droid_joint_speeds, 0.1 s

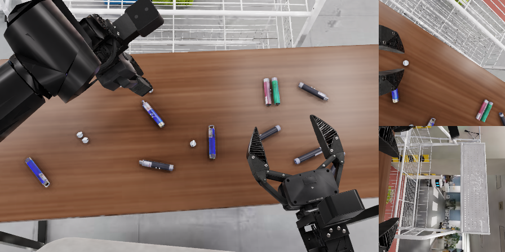R joints 44 -11 -1 -128 -9 -4 6, 404 -216 227, 98 18 -3, 18 -98 2, 98. L joints -55 22 -62 -85 26 73 -34, 537 24 103, 19 -37 -91, -88 -47 1, 28. Camera 145 -10 901, 34 -6 -94, -6 -100 5

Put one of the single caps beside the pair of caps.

[0.00, 0.00, 0.00, 0.00, 0.00, 0.00, 0.00, 0.00, 0.04, 0.01, 0.03, -0.05, 0.02, 0.04, 0.05, 0.71]
